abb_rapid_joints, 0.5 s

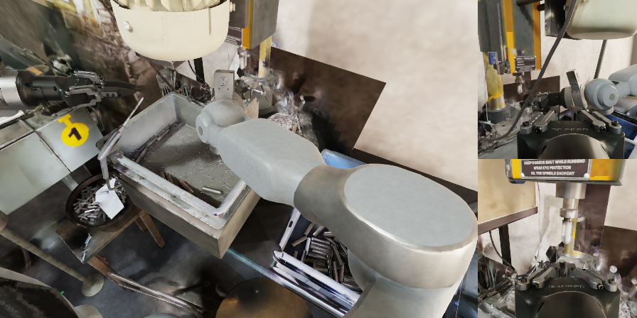R joints -155 -83 104 80 101 2 40, 706 199 378, 85 47 -24, 49 -87 3, 10. L joints 140 -34 -108 -131 -80 17 31, 401 260 484, 76 -64 -13, -64 -77 0, 20. Camera 179 -199 774, 52 40 -75, 61 -80 0
T_ROB_R: MoveAbsJ [-155.4,-83.5,104.4,79.7,101.4,2.5,40.3], vmax, fine, tool0;
T_ROB_R: g_MoveTo 10.3;
T_ROB_L: MoveAbsJ [139.6,-34.1,-108.0,-131.0,-79.9,16.6,31.1], vmax, fine, tool0;
T_ROB_L: g_MoveTo 19.6;

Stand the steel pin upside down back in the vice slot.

T_ROB_R: MoveAbsJ [-155.1,-84.1,104.8,77.0,105.3,0.0,37.6], vmax, fine, tool0;
T_ROB_R: g_MoveTo 0.0;
T_ROB_L: MoveAbsJ [141.3,-36.0,-113.5,-121.2,-77.4,19.3,42.3], vmax, fine, tool0;
T_ROB_L: g_MoveTo 3.8;
